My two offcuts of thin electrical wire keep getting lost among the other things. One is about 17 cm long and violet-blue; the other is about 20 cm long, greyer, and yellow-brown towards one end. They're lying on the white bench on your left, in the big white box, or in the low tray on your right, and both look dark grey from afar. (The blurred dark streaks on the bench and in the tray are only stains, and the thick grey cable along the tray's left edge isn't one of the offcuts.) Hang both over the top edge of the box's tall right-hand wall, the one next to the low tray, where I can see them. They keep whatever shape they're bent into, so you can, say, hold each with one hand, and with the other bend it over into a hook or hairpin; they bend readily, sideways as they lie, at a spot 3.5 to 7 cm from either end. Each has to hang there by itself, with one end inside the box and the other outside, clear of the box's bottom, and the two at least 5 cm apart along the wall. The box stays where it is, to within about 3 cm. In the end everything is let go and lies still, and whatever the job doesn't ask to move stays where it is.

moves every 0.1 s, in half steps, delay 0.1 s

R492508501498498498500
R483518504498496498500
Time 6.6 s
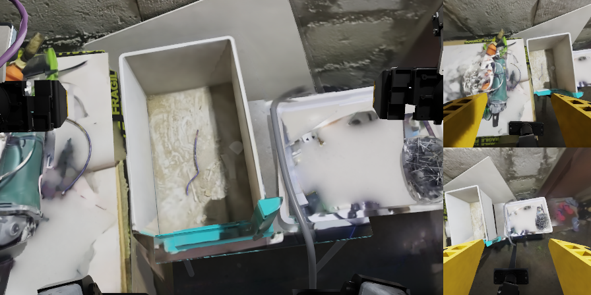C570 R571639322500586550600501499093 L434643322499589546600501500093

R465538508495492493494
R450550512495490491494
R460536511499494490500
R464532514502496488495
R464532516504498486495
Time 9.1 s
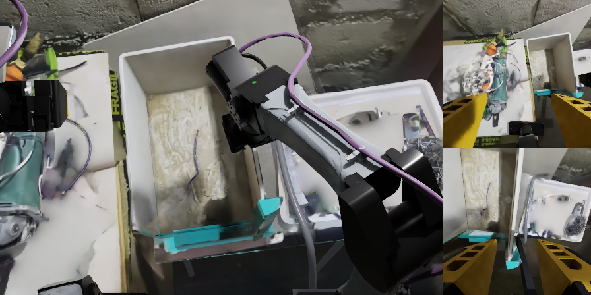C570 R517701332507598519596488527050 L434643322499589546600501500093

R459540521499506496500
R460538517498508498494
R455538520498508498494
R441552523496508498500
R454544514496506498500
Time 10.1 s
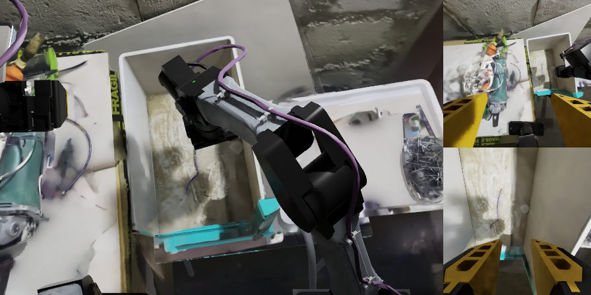C570 R500721339510599513597488522039 L434643322499589546600501500093

R456550500490510497500
R443562505488510497500
R463552491487508494500
R474556483485508494500
R482554482485508492500
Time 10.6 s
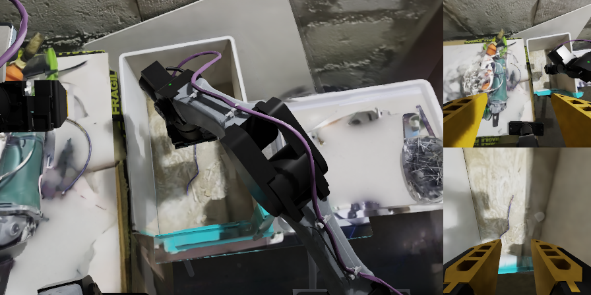C570 R489732342509599511598489519039 L434643322499589546600501500093

R477560489487508492500
R484552482485506492500
R495546475485506492500
R501538476487504492500
R505536478489504493500
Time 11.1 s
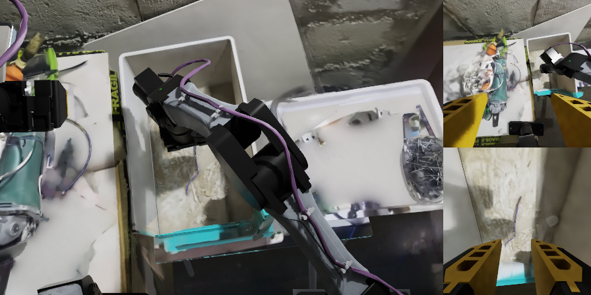C570 R485741344509599508598490516039 L434643322499589546600501500093

R505536480489502493500
R502532482491502493500
R500528486493502493500
R500524486493502495500
R502526486495502495500
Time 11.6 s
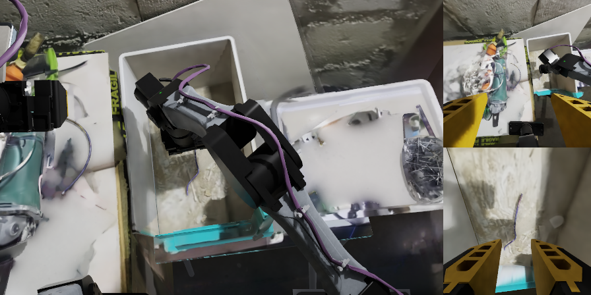C570 R485746343510599506598489516039 L434643322499589546600501500093

R502528486495502495500
R502526486495502495500
R502522486495502495500
R502518486495502495500
R502514488495502495500
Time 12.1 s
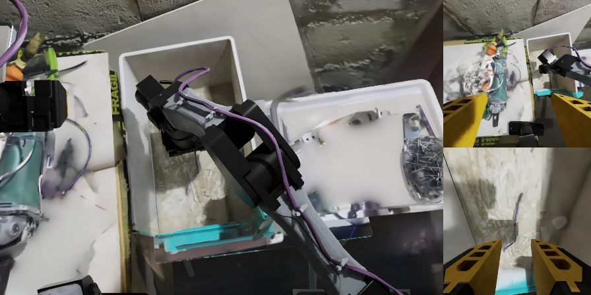C570 R486748343510599505598489515039 L434643322499589546600501500093

R502512488495500495500
R502510488495500495500
R504504486495500495500
R503500488
R507498491
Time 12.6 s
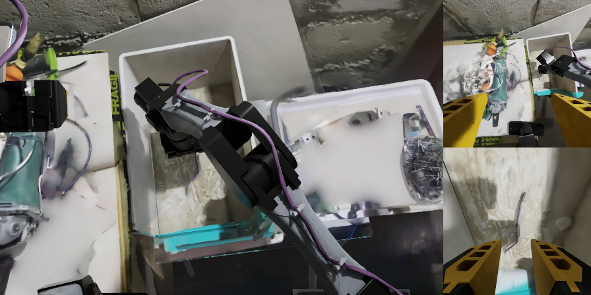C570 R485749342511599505598488515039 L434643322499589546600501500093

R507500493
R507500495
R504502497
hold
hold
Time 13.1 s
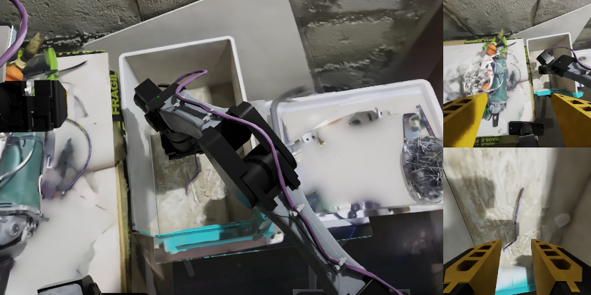C570 R486749341513599503598487515039 L434643322499589546600501500093

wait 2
R500506502502500500494
R500510502502500500494
R500514502
R500518502
R499520504
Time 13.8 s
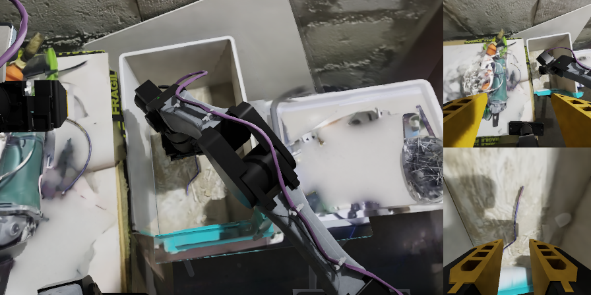C570 R486750341513599502598486515034 L434643322499589546600501500093

R497518506
R495520507506500503495
R495522509507498505495
R495520509507498505500
R497524508508498503500
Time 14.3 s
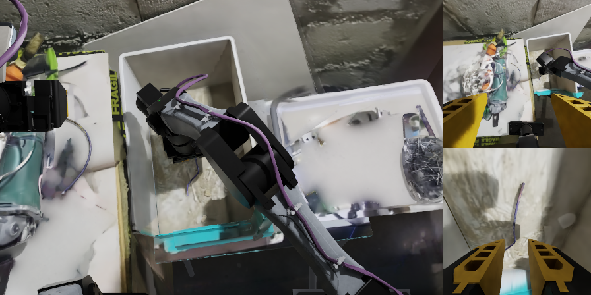C570 R486753341513599502598487515030 L434643322499589546600501500093

R499528504506498501500
R504530501
R506532501
R504528502
R504526502
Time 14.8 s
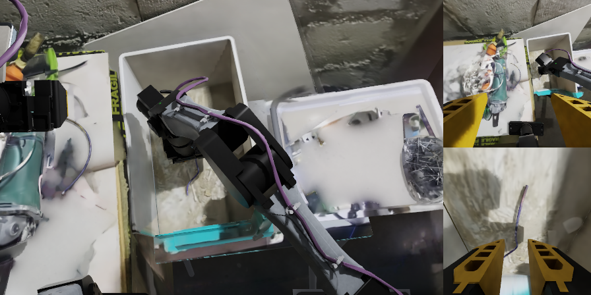C570 R486756341513599503598487515030 L434643322499589546600501500093

R506528503
R505528505
R505526505
R505528505
R505528507
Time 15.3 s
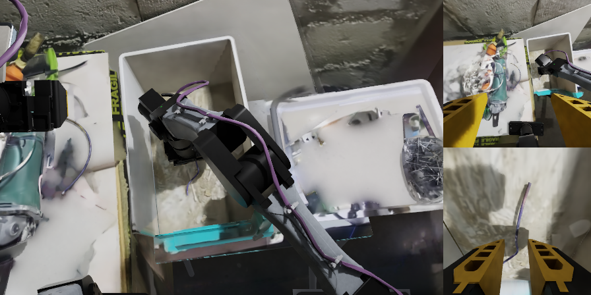C570 R486759341513599502598487515030 L434643322499589546600501500093

R505526509
R505524509
R505524511506498503500
R502520512506498503500
R504518513506498501470
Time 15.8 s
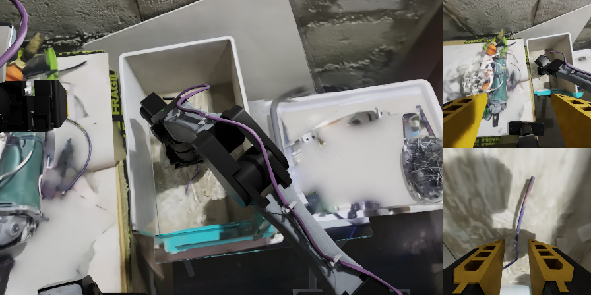C570 R487762340513599502598487515030 L434643322499589546600501500093

R503518510506498503470
R507518509506498501489
R507518509
R507518509
R507516505
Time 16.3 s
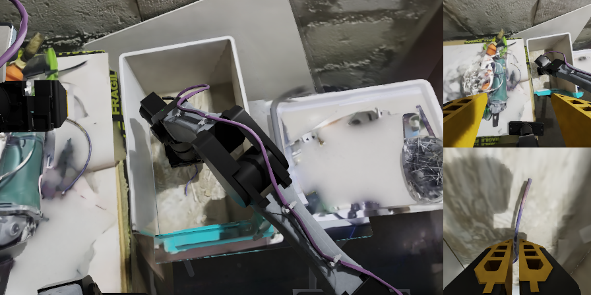C570 R486762341512599502598488515005 L434643322499589546600501500093

R500500500500500500496
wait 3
R500492502
R498482502
R496460501502496502496
R494436503502494502496
R495414507501484504496
R495392511501474506496
R494376519503460510496
R493372523504452515496
R499382522504448515496
